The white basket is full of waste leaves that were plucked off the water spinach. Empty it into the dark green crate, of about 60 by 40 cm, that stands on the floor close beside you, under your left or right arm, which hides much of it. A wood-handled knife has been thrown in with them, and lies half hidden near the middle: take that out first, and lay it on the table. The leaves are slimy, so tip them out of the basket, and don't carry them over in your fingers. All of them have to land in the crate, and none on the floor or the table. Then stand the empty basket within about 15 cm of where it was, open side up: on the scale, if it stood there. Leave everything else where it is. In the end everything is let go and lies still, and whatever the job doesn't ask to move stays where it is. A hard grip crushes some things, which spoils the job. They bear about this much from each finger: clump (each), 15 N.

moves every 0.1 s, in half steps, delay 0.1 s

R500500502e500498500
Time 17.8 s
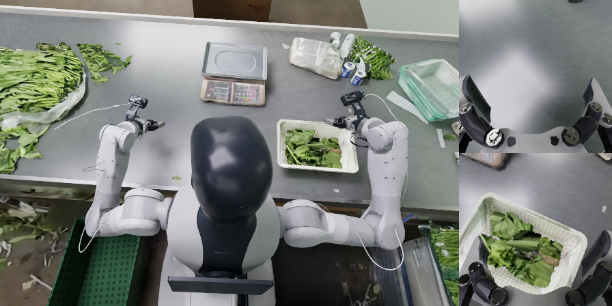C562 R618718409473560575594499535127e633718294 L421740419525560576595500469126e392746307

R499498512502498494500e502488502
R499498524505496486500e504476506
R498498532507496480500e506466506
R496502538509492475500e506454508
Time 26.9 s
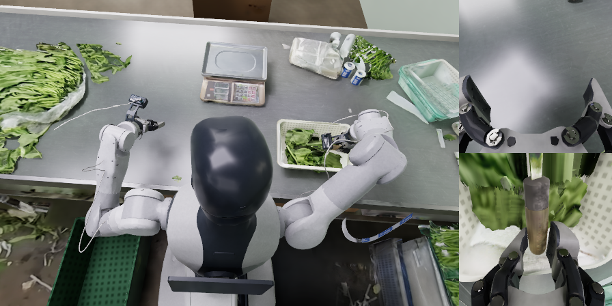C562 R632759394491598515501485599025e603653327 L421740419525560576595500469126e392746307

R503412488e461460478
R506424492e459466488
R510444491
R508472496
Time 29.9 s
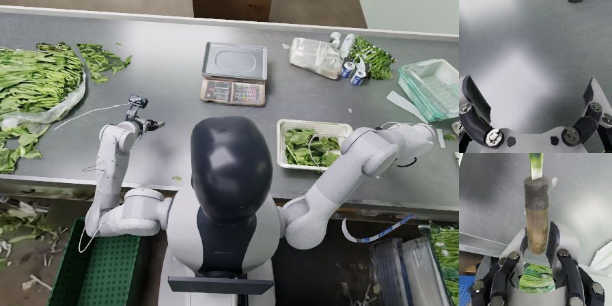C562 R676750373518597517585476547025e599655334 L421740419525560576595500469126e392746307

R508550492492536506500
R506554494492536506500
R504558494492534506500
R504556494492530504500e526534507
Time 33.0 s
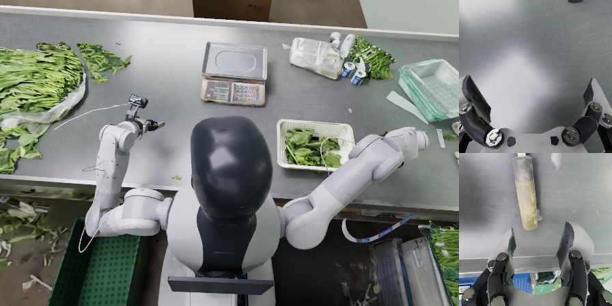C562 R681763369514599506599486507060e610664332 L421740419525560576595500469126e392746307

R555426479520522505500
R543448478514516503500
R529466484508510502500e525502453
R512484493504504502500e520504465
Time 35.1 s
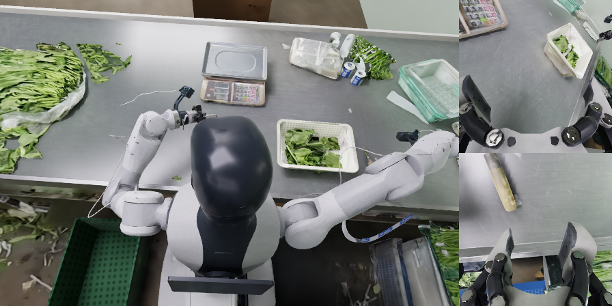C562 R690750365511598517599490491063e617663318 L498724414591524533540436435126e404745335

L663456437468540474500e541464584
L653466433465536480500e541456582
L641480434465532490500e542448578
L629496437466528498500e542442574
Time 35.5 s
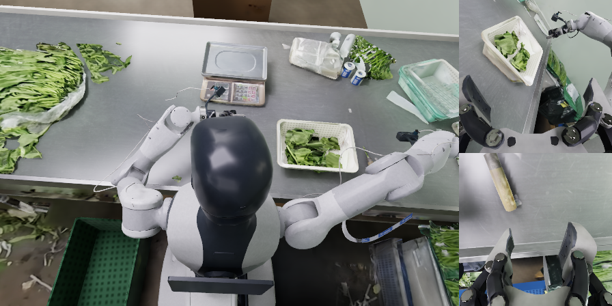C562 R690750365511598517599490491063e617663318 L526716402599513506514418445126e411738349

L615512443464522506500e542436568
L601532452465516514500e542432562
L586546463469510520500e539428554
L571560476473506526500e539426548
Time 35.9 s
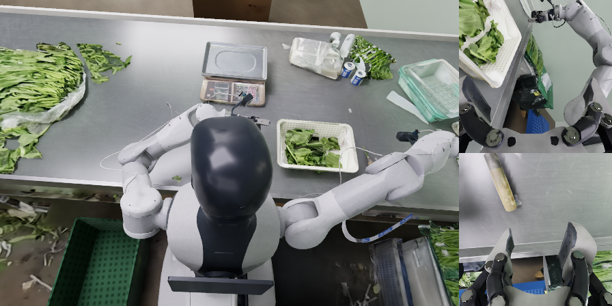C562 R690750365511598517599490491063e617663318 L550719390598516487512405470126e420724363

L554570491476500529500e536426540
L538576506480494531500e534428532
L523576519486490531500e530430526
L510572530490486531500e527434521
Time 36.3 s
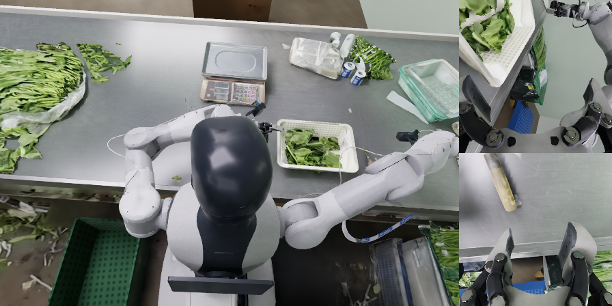C562 R690750365511598517599490491063e617663318 L559733390593533486531406487126e427710370

L498568538492484529500e525438515
L490558541495484526500e523444511
L486550541497486524500e518454507
L486536535499488518500e516464505
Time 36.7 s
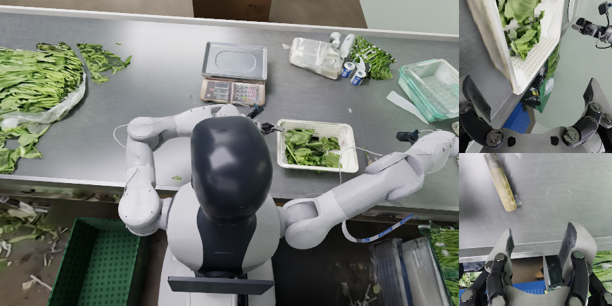C562 R690750365511598517599490491063e617663318 L558744397587549494549413497126e431699373

L488524529501490512500e510472503
L491514519500494508500e506482502
L496506508e504494500
hold
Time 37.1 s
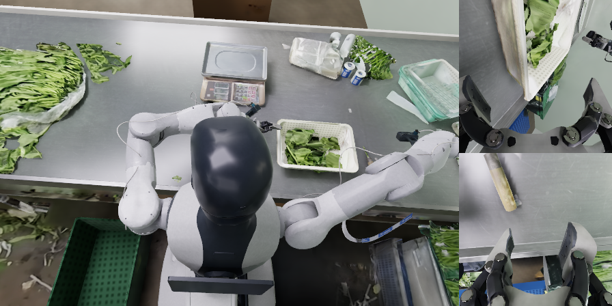C562 R690750365511598517599490491063e617663318 L556747401584554498554416500126e433695373

hold
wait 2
L504506498504498506494
L506510496511494509494
L513514485517490515482
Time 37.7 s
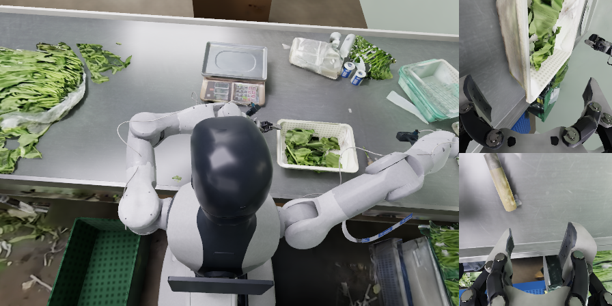C562 R690750365511598517599490491063e617663318 L556748402583556501556417499123e434695373

L517520481521486521485
L521520477521486523477
L519520477521486523485
L519520477521486523478
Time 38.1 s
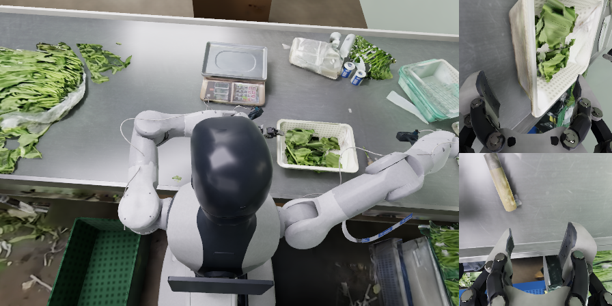C562 R690750365511598517599490491063e617663318 L559753400570567523570429494094e441692373

L521520477521486523485
L521518479521486521478
L521518479521486521485
L523526489517488517475e569492488
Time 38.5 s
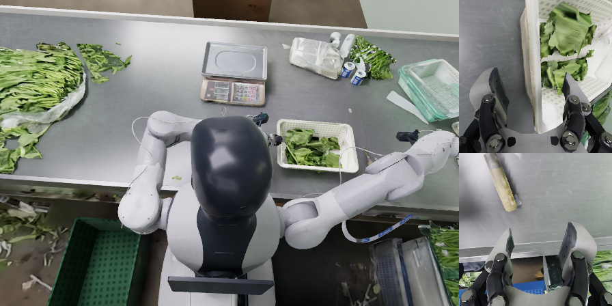C562 R690750365511598517599490491063e617663318 L562757397555573542582443493068e452692373

L526530499511492511481e561486487
L517526513511494509489
L511516509506496504500
L508514506500500502489
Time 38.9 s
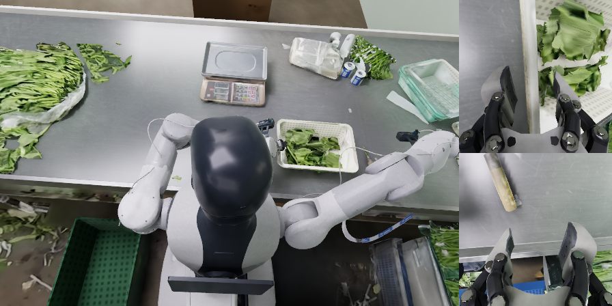C562 R690750365511598517599490491063e617663318 L567761397548573549585448493050e462691371

L506516508498500500489e516488495
L507514510500500500493e516486495
L505510510
L504510508
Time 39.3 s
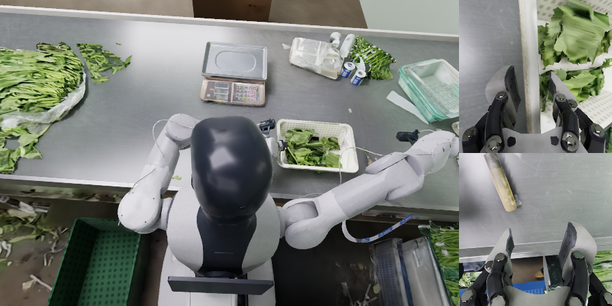C562 R690750365511598517599490491063e617663318 L568764398548573548585448493039e465691370

L506510508
L506512506
L504508504
L502506500
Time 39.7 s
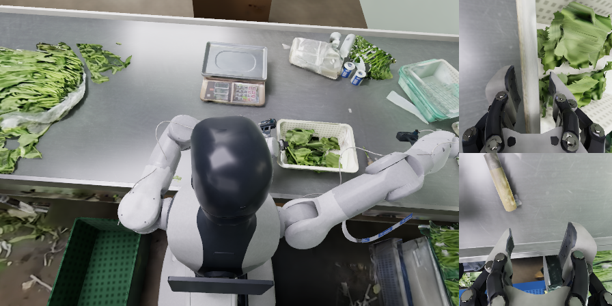C562 R690750365511598517599490491063e617663318 L569765400548573549585448493039e466691369

hold
hold
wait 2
L500500500500500500461
L500500500500500500461
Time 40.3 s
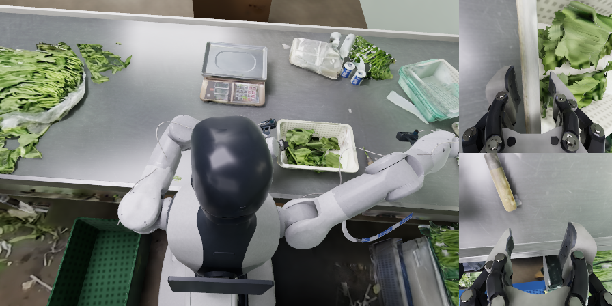C562 R690750365511598517599490491063e617663318 L569766400548573548585448493025e466692369

L500500500500500500475
L500498500500500500492
L500498500500500500493
L500498500500500500493
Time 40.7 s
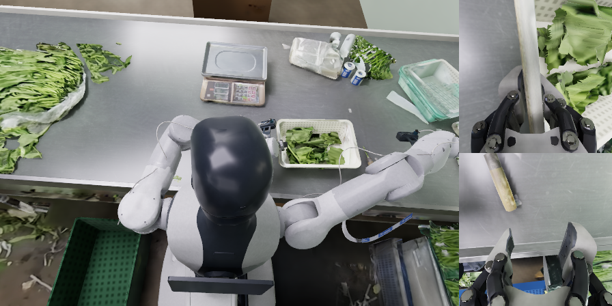C562 R690750365511598517599490491063e617663318 L569766400548573549586449493007e466691369

L500500500500500500494
L500488500
L500478500
L500452504
L498432508
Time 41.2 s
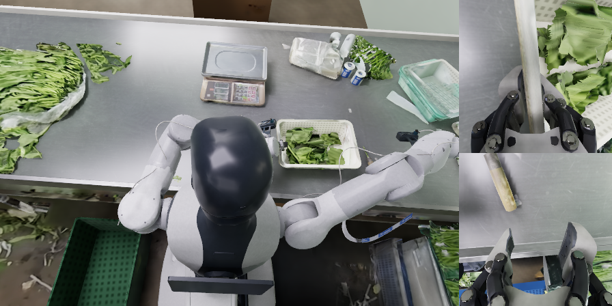C562 R690750365511598517599490491063e617663318 L568763399547574547586450493007e465688369

L495418512
L489416515e482434495
L487418517e482428493
L485418523
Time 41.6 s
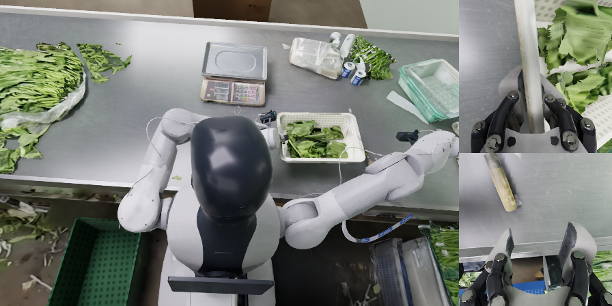C562 R690750365511598517599490491063e617663318 L566748401548574547586449493007e462680369

L487442519
L495458512
L498478504e499470490
L500488502e504476492
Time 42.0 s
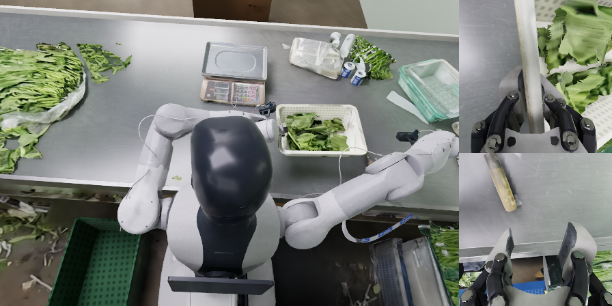C562 R690750365511598517599490491063e617663318 L564741403548574548586449494007e460673368

L500492506
L500496504
L502494504
L502494504
L502496504
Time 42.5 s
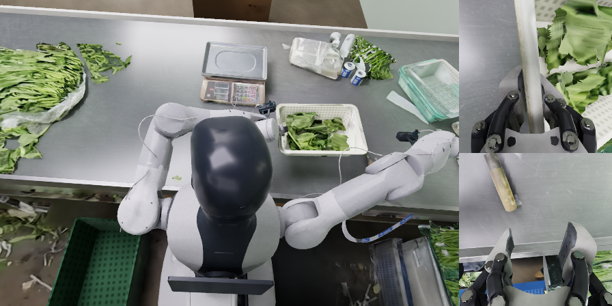C562 R690750365511598517599490491063e617663318 L564740403548574548586449493007e460671367

L500496504
L500498502
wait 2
L496498504e496500502
L487490517500498498494e484498503
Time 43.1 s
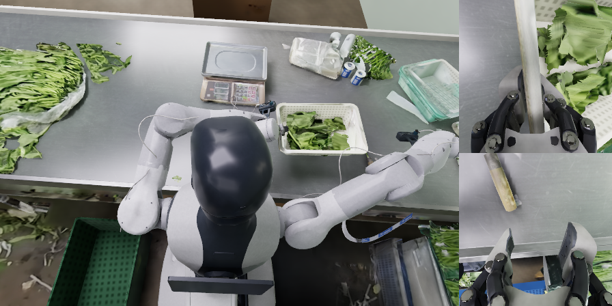C562 R690750365511598517599490491063e617663318 L564740403548573548586449493007e459671367

L470482534498496496494e466496506
L453472549500496494494e448496509
L437464562500494494494e434494510
L420460571500494494494e422494506
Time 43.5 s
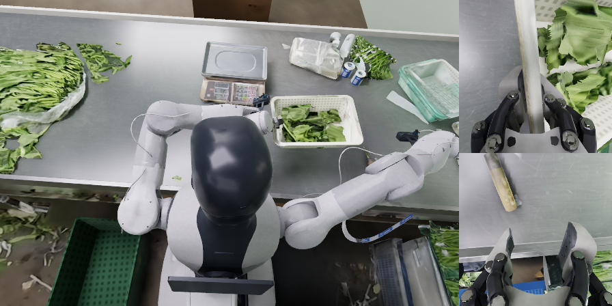C562 R690750365511598517599490491063e617663318 L557735411549572550584447495007e452670368

L400456578500492494494e408494503
L380452581500490494494e396496496
L364450578500490494494e387500486
L346452573500488494494e379502477
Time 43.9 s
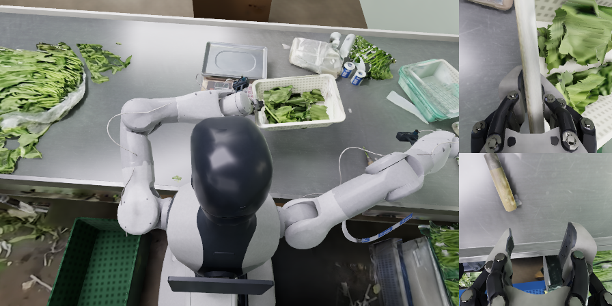C562 R690750365511598517599490491063e617663318 L532725429549569553582443499007e430669367

L329456566500486494494e376508465
L317460556500486496494e375512453
L308466543498484498494e378516441
L299474525498482498494e382522429
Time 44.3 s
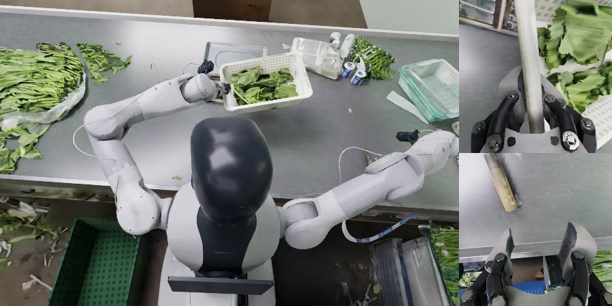C562 R690750365511598517599490491063e617663318 L495717441545569557581441507007e405671358

L296480509498482498494e387526416
L295490491496482500494e399530406
L298498475496480500494e410534399
L306504461494478500494e422536394
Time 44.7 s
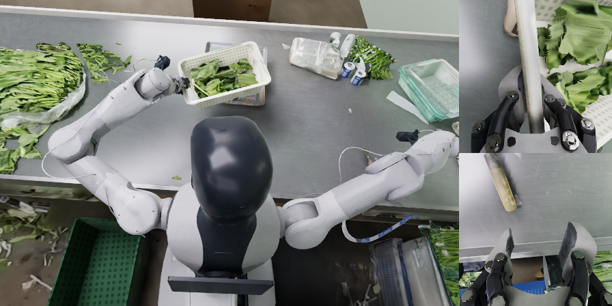C562 R690750365511598517599490491063e617663318 L458715441538570561580442517007e386676343

L317510448492480500494e436538391
L330516437492480500494e448538393
L346520431492478498494e460538394
L366524423492480498494e472536399
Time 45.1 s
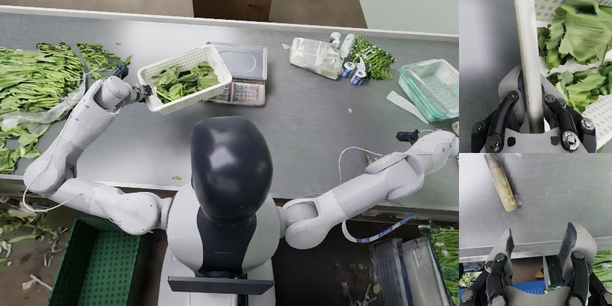C562 R690750365511598517599490491063e617663318 L417718429526574563577445533007e373684319

L384526424492482500494e483534409
L402526427490484499494e490530420
L422522434492486498494e496526434
L441518445494488498494e499522444
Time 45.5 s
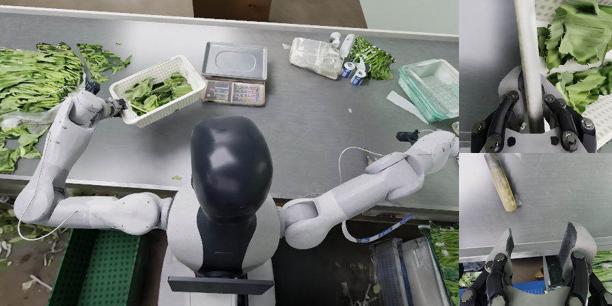C562 R690750365511598517599490491063e617663318 L395723415518577561572448545007e370690303

L462514458494492498494e500514462
L481508475496496498494e501508478
L495504490e501504490
L504502496
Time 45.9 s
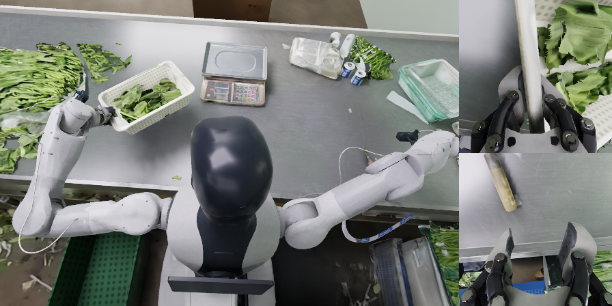C562 R690750365511598517599490491063e617663318 L389725409516578560570448549007e370693297

L504500498
L504500498
L504500498
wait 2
L494498496502498500494e500502494
L467494490504494500494e501508480
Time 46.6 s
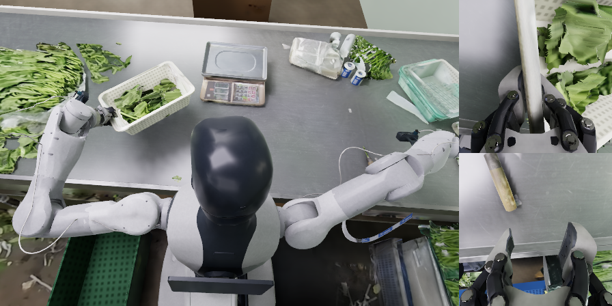C562 R690750365511598517599490491063e617663318 L390725409516578560570448549007e370694295

L429488482508488500494e504514464
L392482466512480499494e509522445
L361478446514472499494e514530427
L339482419516468499494e523534417
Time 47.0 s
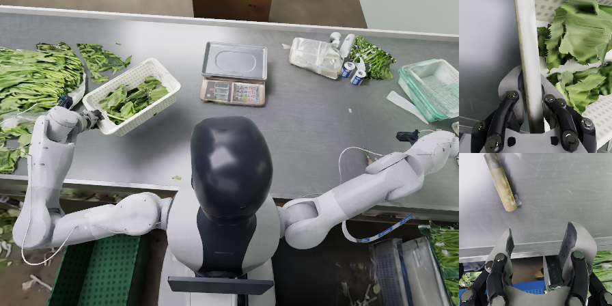C562 R690750365511598517599490491063e617663318 L370722402508574567564445553007e373698285

L322488390516464501494e533538408
L314500354512460501494e545542401
L318512318510458501494e557544401
L332526285508456504494e571546400
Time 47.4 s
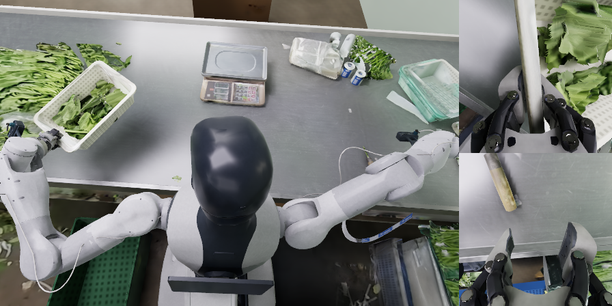C562 R690750365511598517599490491063e617663318 L334722374489568573550440563007e381706266

L352540256504452504494e583546405
L383554234498452500494e591544413
L418566220496454498494e598538424
L456574218494456496494e604536434
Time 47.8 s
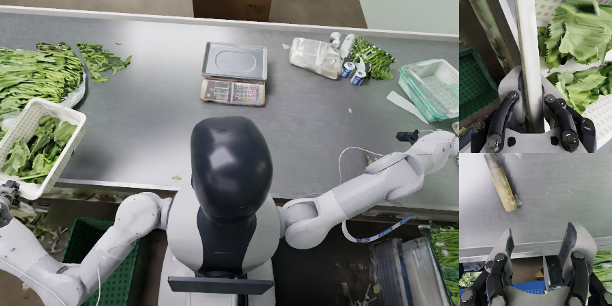C562 R690750365511598517599490491063e617663318 L310733321465568565529442576007e399714249

L493578224490456495494e605530444
L524576244490460493494e602526456
L545570273490466493494e594520469
L557564304492470492494e583516477
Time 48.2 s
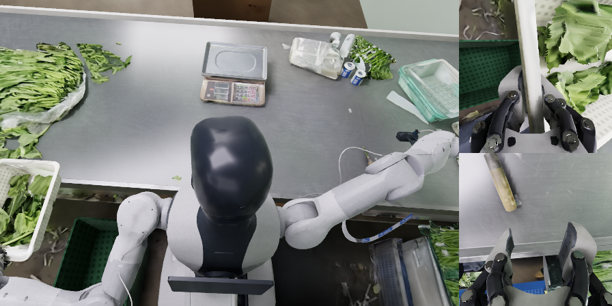C562 R690750365511598517599490491063e617663318 L314749268453574547504448585007e418720239

L561552342492476492494e569510484
L552536389494482492494e550506491
L531518438498490496494e528502494
L511504477e510500497
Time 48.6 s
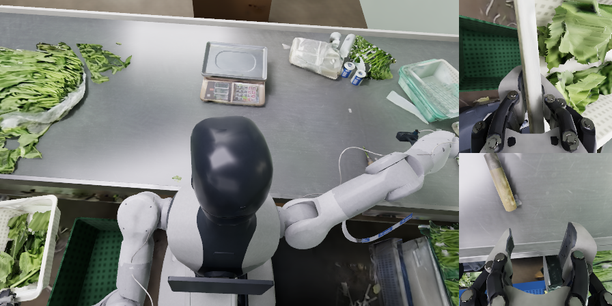C562 R690750365511598517599490491063e617663318 L324758244451578538490452587007e429722237

L502498496
L498496500
L498496500
L498496500
L498496502
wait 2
L498502498496502500494
L498508496490502501494
